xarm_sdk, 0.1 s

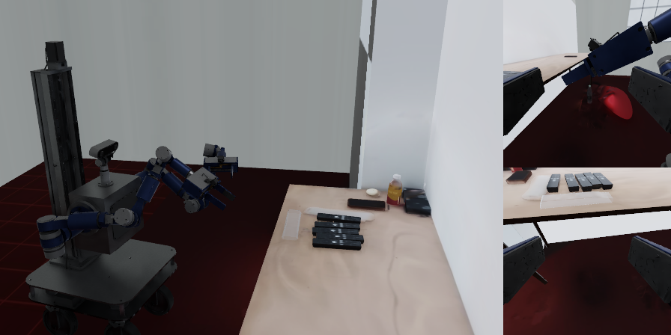R 664 -60 77, 86 -3 -50, -3 -100 1, 86. L 571 98 122, 36 -93 0, -93 -36 0, 86. Base. Camera 1326 -1671 856, -31 89 -34, 94 33 0
right.set_servo_cartesian([663.9, -59.8, 77.1, 179.0, -59.8, -0.6])
right.set_gripper_position(850)
left.set_servo_cartesian([571.3, 98.1, 122.1, -80.5, -89.8, -168.3])
left.set_gripper_position(850)
base.move(0.0, 0.0, 0.0)

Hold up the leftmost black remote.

base.move(9.9, 0.6, 0.2)
